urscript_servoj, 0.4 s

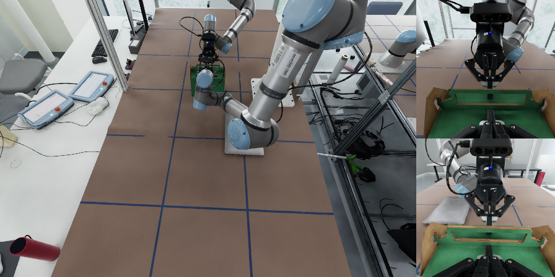R joints 35 -61 83 -7 123 9, 423 -36 170, 2 85 -53, 100 -2 0, 0. L joints -35 -123 -78 -176 -124 -10, 424 19 171, -2 -85 -53, -100 2 0, 0. Camera 378 1109 1013, 2 -58 -82, -100 -4 -1
servoj([0.6074, -1.0601, 1.4524, -0.1283, 2.1385, 0.1525]) # right
rq_move(254) # right
servoj([-0.6095, -2.1522, -1.3573, -3.0801, -2.1608, -0.1693]) # left
rq_move(254) # left

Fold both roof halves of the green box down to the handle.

servoj([0.6055, -1.0694, 1.4667, -0.1356, 2.1358, 0.1516]) # right
servoj([-0.6162, -2.1526, -1.3587, -3.0784, -2.1687, -0.1682]) # left
rq_move(255) # left
